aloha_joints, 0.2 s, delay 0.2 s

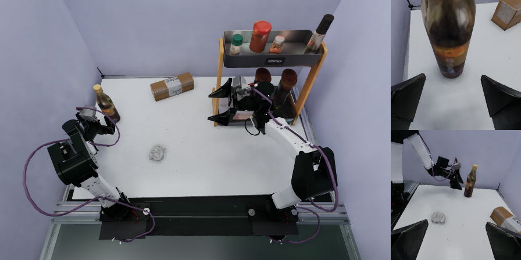R joints 16 88 62 27 -72 -5, 329 -41 297, 4 100 4, 99 -4 11, 94. L joints 33 101 37 46 44 11, 406 449 92, 97 -17 -19, -17 -99 2, 95. Camera -161 19 949, 51 0 -86, 0 -100 0
[0.582, 1.760, 0.652, 0.810, 0.773, 0.195, 0.99, 0.272, 1.536, 1.086, 0.476, -1.251, -0.079, 0.99]

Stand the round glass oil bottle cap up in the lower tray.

[0.588, 1.772, 0.650, 0.841, 0.798, 0.194, 1.00, 0.273, 1.570, 1.087, 0.351, -1.278, -0.100, 1.00]
